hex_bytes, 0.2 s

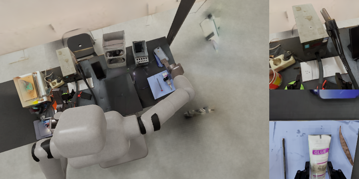R 278 1413 388, 0 100 1, 92 0 40, 35. L -486 1227 249, -9 58 81, 99 1 10, 70. Camera 1449, 0 98 21, 100 0 0

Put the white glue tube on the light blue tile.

7FF8068417FE7FF802B86800800800800800800000
